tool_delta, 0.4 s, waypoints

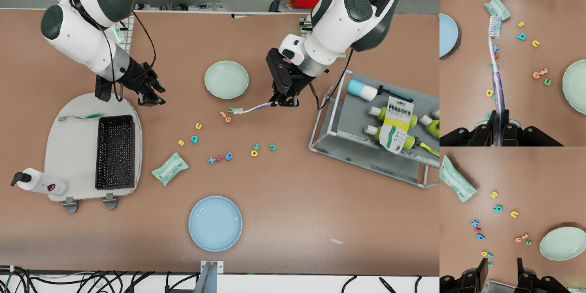R -181 735 423, 44 90 3, -8 1 100, 40. L 178 742 406, -33 94 -11, -25 2 97, 12. Camera 1035, 1 95 33, 100 -1 0

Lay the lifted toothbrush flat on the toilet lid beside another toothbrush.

R423470509498505501501 L581512541490506517488
